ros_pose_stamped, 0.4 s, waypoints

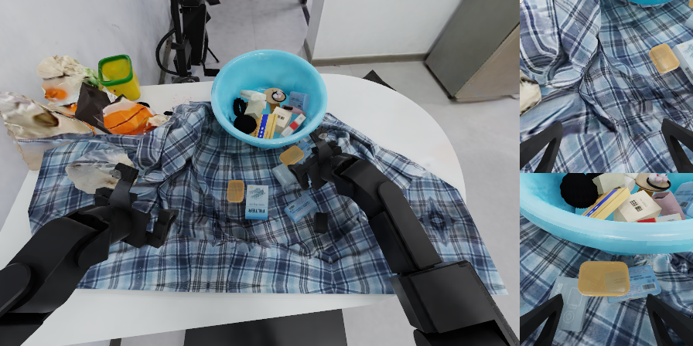R 553 -93 58, 65 49 -58, 62 -79 3, 84. L 400 245 115, 62 -23 -75, -36 -93 0, 100. Base. Camera 219 24 569, 50 0 -87, 0 -100 0
right_pose: {position: {x: 0.5534, y: -0.0928, z: 0.0578}, orientation: {x: -0.836, y: -0.297, z: -0.439, w: 0.140}}
right_gripper: {position: 0.0835}
left_pose: {position: {x: 0.3995, y: 0.2448, z: 0.1151}, orientation: {x: 0.919, y: -0.170, z: 0.351, w: 0.063}}
left_gripper: {position: 0.0996}
base: {forward: 0.0000, left: 0.0000, turn_left: 0.000}

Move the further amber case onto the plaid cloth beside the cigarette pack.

right_pose: {position: {x: 0.5766, y: -0.0738, z: 0.0449}, orientation: {x: -0.838, y: -0.291, z: -0.438, w: 0.145}}
right_gripper: {position: 0.0832}
left_pose: {position: {x: 0.3995, y: 0.2448, z: 0.1150}, orientation: {x: 0.919, y: -0.170, z: 0.351, w: 0.063}}
